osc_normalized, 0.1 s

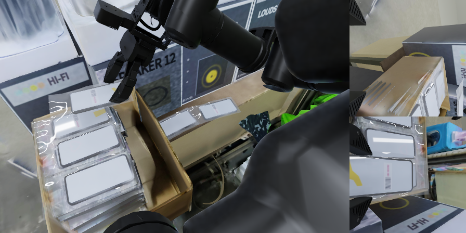R 484 154 347, 9 62 -78, 99 -14 1, 75. L 265 548 254, 71 -42 -57, -49 -87 4, 108. Camera 15 210 778, 55 -29 -78, -50 -87 -2

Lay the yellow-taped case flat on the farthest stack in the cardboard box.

[0.017, 0.094, -0.072, 0.000, 0.000, 0.000, -0.33, 0.000, 0.000, 0.000, 0.000, 0.000, 0.000, -1.00]
